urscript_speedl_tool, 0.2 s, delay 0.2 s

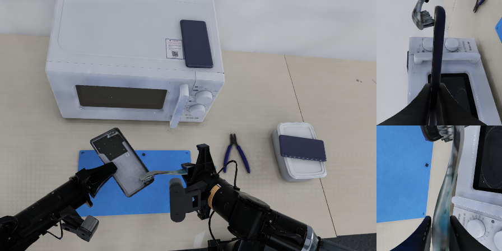R 135 652 202, -31 77 56, -15 -62 77, 16. L -37 652 194, 74 13 66, -11 99 -8, 6. Camera 867, 19 88 43, 98 -21 0

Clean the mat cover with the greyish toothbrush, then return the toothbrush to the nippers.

speedl(in_tool([0.085, 0.005, -0.005, -0.02, 0.18, -0.20]), a=5) # right
rq_move(255) # right
speedl(in_tool([0.000, 0.000, 0.000, 0.00, 0.00, 0.00]), a=5) # left
rq_move(255) # left
